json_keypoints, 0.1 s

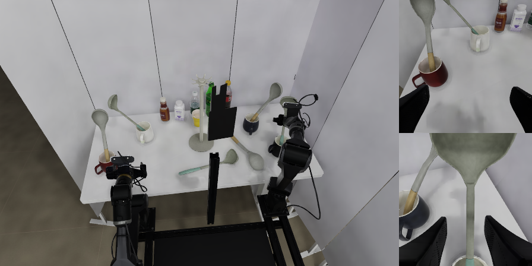R 334 -438 187, 79 -22 -57, -27 -96 -2, 44. L 110 326 214, 88 7 -47, 3 -100 -9, 100. Camera -544 105 1044, 69 -8 -71, -12 -99 0
{"right": {"points": [239.7, -412.2, 255.9, 343.2, -407.3, 187.6, 325.7, -468.7, 186.5]}, "left": {"points": [4.2, 317.5, 270.3, 111.4, 266.1, 208.3, 108.0, 385.3, 219.1]}}

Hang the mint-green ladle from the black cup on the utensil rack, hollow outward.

{"right": {"points": [240.9, -415.2, 252.3, 344.2, -412.3, 183.7, 325.7, -473.1, 182.7]}}
